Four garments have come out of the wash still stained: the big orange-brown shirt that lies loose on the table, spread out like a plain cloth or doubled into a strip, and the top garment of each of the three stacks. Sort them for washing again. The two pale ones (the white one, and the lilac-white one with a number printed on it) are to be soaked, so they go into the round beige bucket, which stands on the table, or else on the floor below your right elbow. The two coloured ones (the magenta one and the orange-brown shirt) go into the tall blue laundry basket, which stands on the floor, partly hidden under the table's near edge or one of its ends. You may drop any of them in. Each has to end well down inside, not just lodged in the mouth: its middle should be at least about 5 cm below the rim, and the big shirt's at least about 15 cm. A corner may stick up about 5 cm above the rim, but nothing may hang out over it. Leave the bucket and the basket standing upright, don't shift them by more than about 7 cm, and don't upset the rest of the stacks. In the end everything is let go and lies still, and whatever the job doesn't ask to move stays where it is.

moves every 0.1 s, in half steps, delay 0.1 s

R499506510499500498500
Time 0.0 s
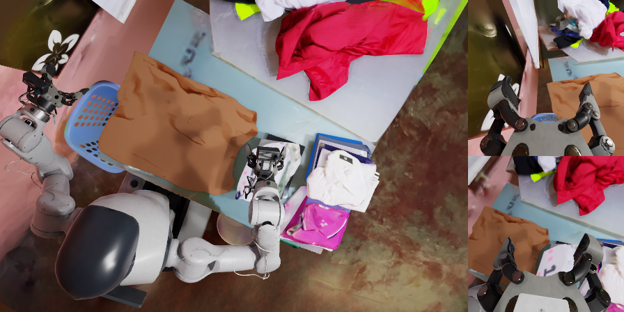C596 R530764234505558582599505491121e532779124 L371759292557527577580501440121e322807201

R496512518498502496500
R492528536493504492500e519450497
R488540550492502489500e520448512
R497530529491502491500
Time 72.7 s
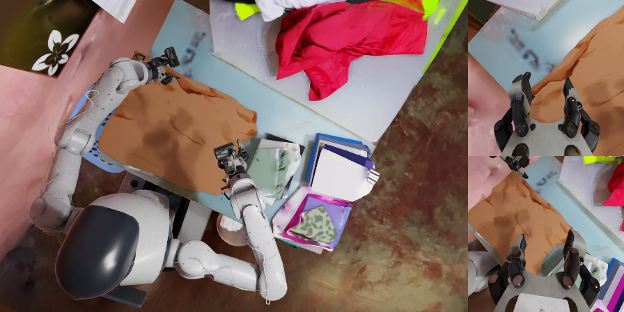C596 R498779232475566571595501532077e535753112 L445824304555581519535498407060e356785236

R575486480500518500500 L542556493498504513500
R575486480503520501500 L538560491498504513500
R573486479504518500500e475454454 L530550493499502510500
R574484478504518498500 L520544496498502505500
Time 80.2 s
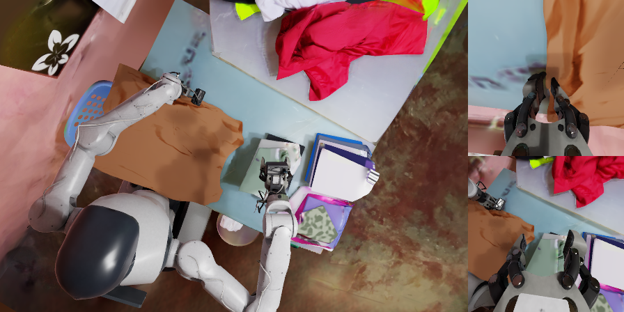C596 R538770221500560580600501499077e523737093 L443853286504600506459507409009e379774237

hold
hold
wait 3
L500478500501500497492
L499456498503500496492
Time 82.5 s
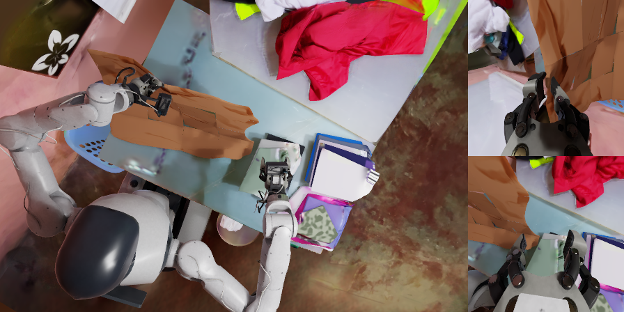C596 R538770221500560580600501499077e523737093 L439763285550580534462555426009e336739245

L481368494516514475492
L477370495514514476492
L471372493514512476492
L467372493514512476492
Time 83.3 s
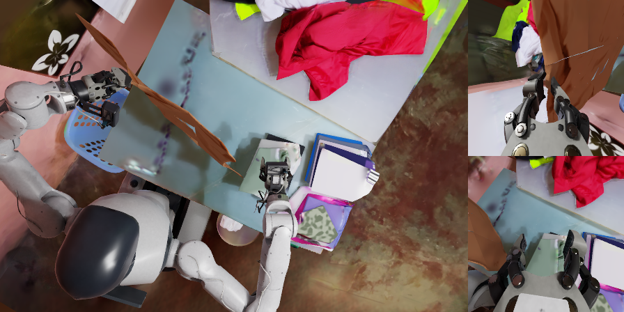C596 R538770221500560580600501499077e523737093 L428716281578554531469577444009e320727235

L409424508511506487492e431410394
L411442507509504491492e448434408
L418452508507502492492
L427466503505502493492
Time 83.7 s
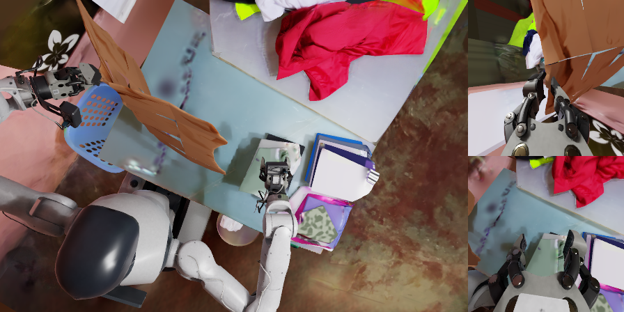C596 R538770221500560580600501499077e523737093 L413704282584546528472582450009e307711217

L426476502504504495492
L427480499504504495492e480482450
L426488497504502498492
L427498492502504499492
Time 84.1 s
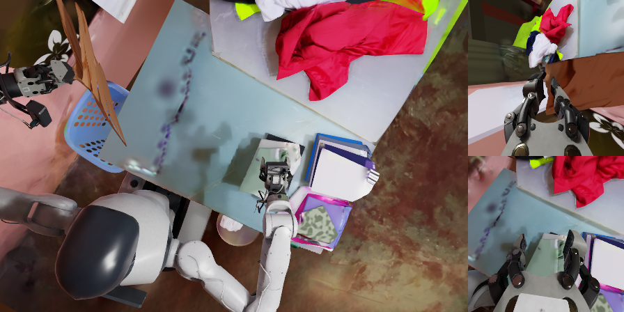C596 R538770221500560580600501499077e523737093 L398701282586543526472584453009e302707208

L428502493
L431510490503502501492
L434518483502504504492
L438520482
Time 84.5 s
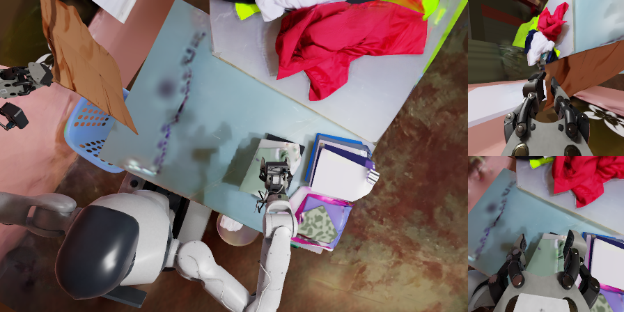C596 R538770221500560580600501499077e523737093 L383703281586545525470584454009e297709201

L443528479499502503492
L447536474498504505492e479514466
L451538472499504507492
L453542473499502507492
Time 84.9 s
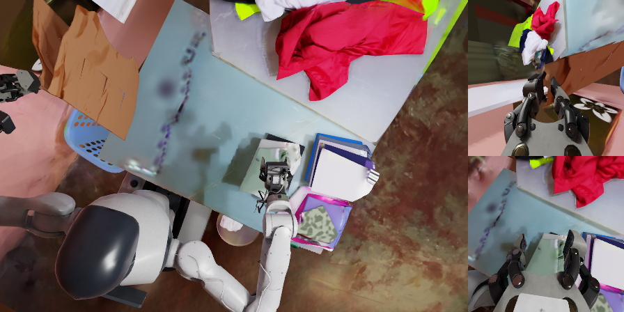C596 R538770221500560580600501499077e523737093 L371711277584549523466581453009e293712195

L460544469497504506492
L463546470498504508492e487506464
L464548472499502510492e491498459
L465554469497502511492
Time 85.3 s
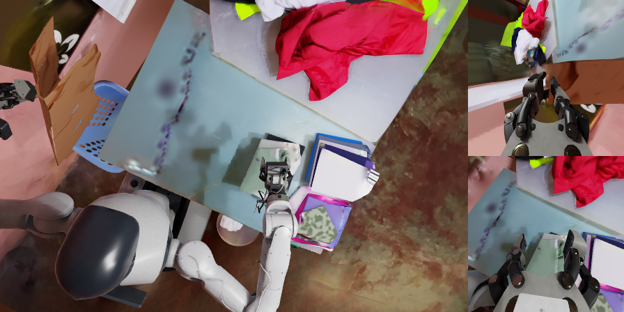C596 R538770221500560580600501499077e523737093 L362721272581554521460578452009e289716189

L469552469497502511492
L472554470495502512492e509470454
L473556471495502512492e519454451
L471562472492500514492
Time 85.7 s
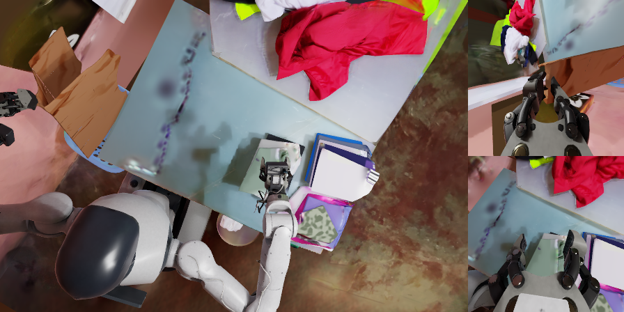C596 R538770221500560580600501499077e523737093 L355733267577562518453573450009e289714181

L476566472492502514492
L479564475493502513492e520466473
L481564474493502513492e526460477
L480570476490500515492
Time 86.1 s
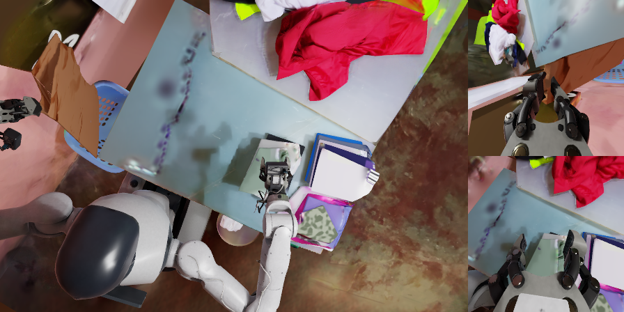C596 R538770221500560580600501499077e523737093 L350746262570569515446566447009e292708176

L485572481490502515492
L488568482492504514492
L495540487495502507492e513482500
L500534491496502505492e515480503
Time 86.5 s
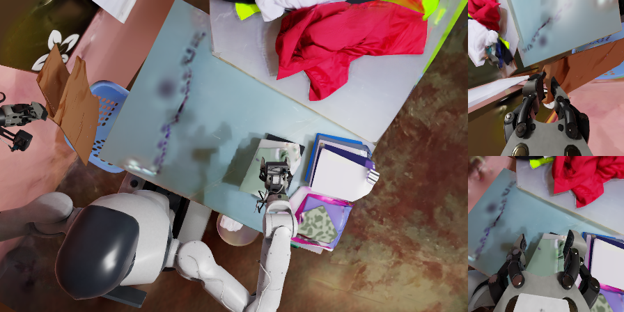C596 R538770221500560580600501499077e523737093 L346759258563577510440557444009e294705175

L498540492495502507492
L497542490493502508492
L500532491497502506492
L501524493497502504492
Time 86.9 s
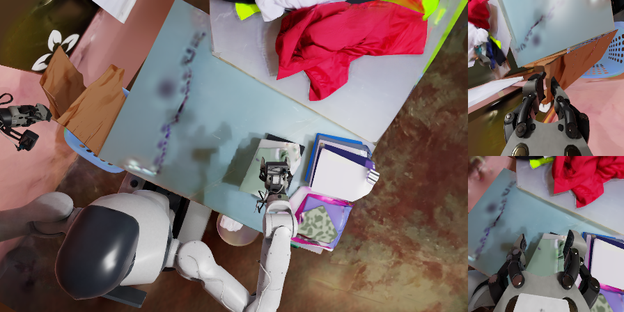C596 R538770221500560580600501499077e523737093 L345767257559580508437552442009e296703176

L503520494496504502492
L503518496
L504516498499502503492
L503514496
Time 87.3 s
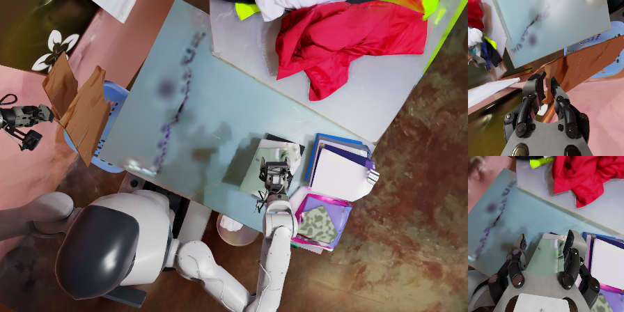C596 R538770221500560580600501499077e523737093 L345771257557582506436550442009e296703177

L504512495498502501492
L504512495496502502492e507492508
L504512495e507492508
L505506497
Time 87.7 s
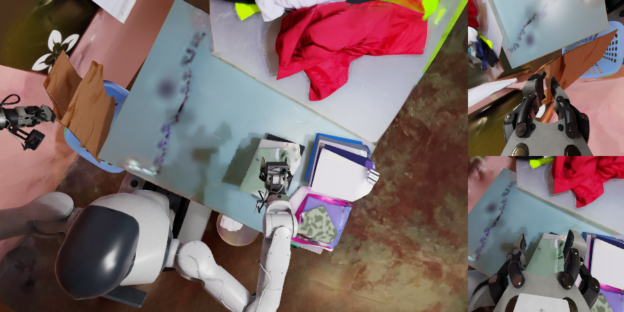C596 R538770221500560580600501499077e523737093 L344774256556583505435548441009e296703178

L505500497
L505500497
L504498498
L504498500
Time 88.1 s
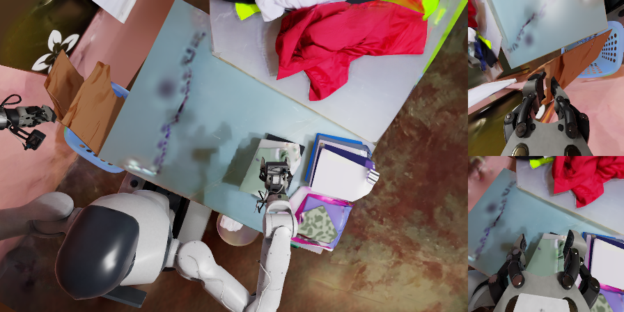C596 R538770221500560580600501499077e523737093 L344774256556583505435547441009e296702178

L504498500
L504498498
hold
hold
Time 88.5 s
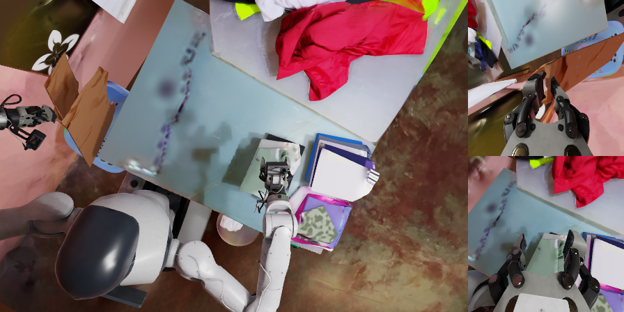C596 R538770221500560580600501499077e523737093 L345774256556583505435547441009e297702178

hold
hold
hold
hold
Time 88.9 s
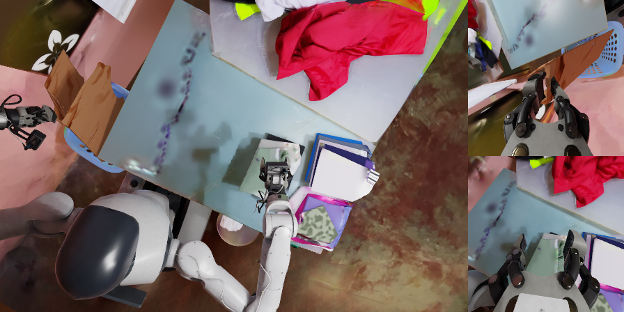C596 R538770221500560580600501499077e523737093 L345774256556583505435547441009e297702178

hold
hold
hold
hold
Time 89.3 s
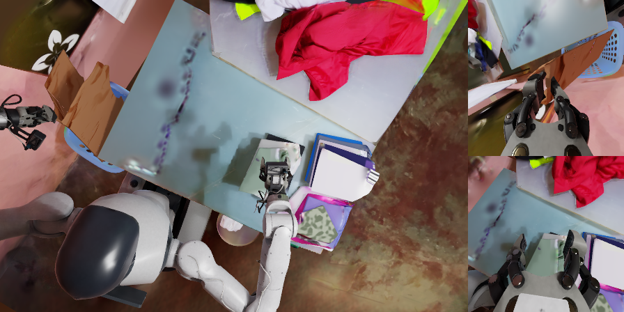C596 R538770221500560580600501499077e523737093 L345774256556583505435547441009e297702178

hold
hold
hold
hold
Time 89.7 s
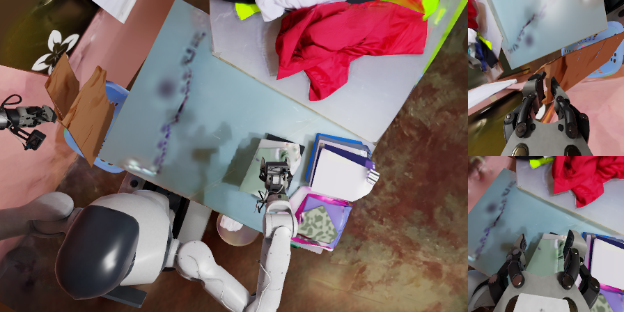C596 R538770221500560580600501499077e523737093 L345774256556583505435547441009e297702178

hold
hold
hold
hold
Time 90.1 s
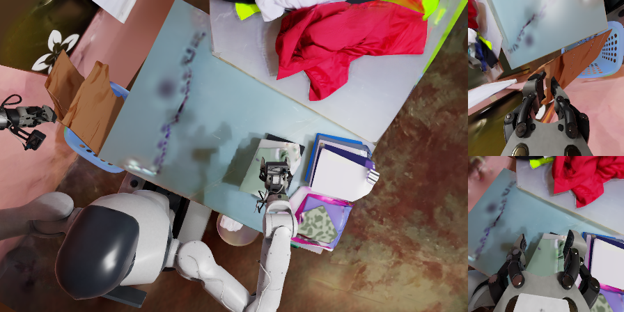C596 R538770221500560580600501499077e523737093 L345774256556583505435547441009e297702178

hold
hold
hold
hold
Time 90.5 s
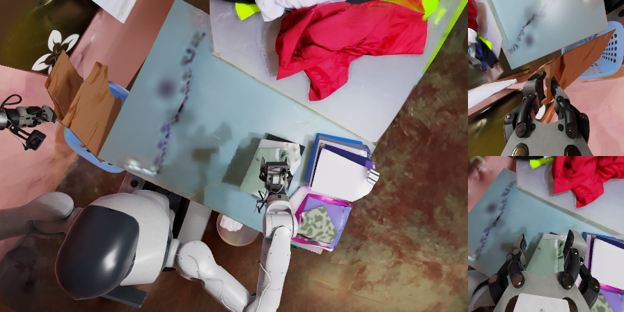C596 R538770221500560580600501499077e523737093 L345774256556583505435547441009e297702178

hold
hold
hold
hold
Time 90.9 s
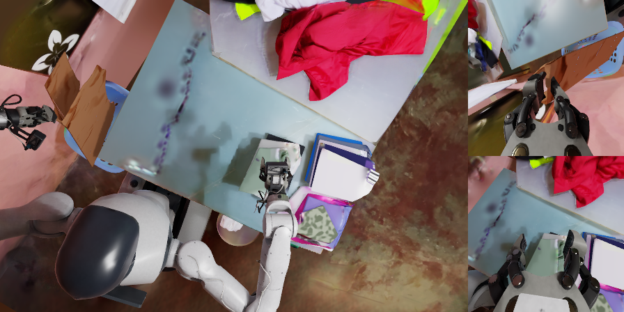C596 R538770221500560580600501499077e523737093 L345774256556583505435547441008e296702179

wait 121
L498520501499500503492
L498542501497500504492
L497564499494500506492
L496574497493500508492
L496576497495500507492e503504535
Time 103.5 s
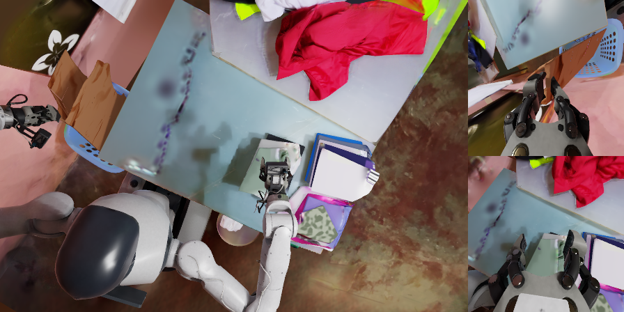C596 R538770221500560580600501499077e523737093 L344782257553585504433544440008e296704182

L496576497494500506492e505504538
L494578497490500507492
L495576496490500507492
L496574497493500508492
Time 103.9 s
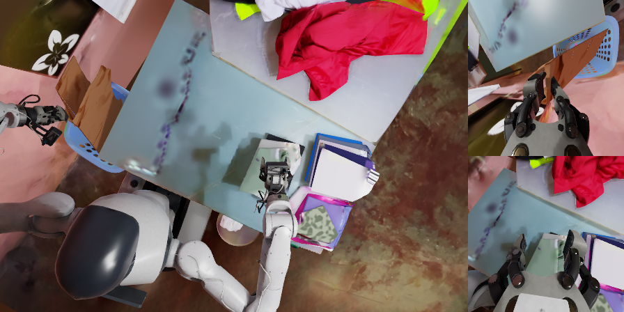C596 R538770221500560580600501499077e523737093 L343798257548588500431538439008e295706189

L497574499493500508492
L497574499492500507492e502520545
L496574497494500506492e503520544
L494576494496500505492
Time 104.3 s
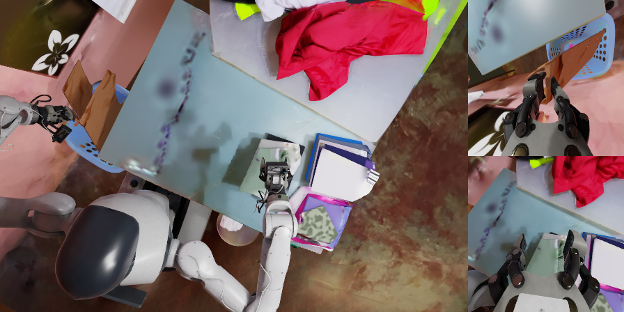C596 R538770221500560580600501499077e523737093 L342812257543590496429532437008e294711197

L497574495495500503492
L494574494
L494574494498498501492
L494574489e495534525
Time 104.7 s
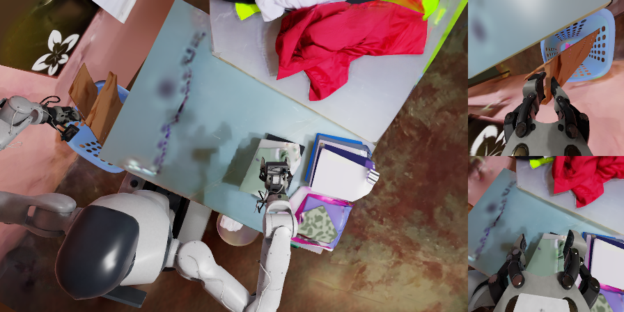C596 R538770221500560580600501499077e523737093 L341827256541591494428529437008e292719203

L498544492e503516519
L492538489498498501492
L493540492
L492544489499498503492
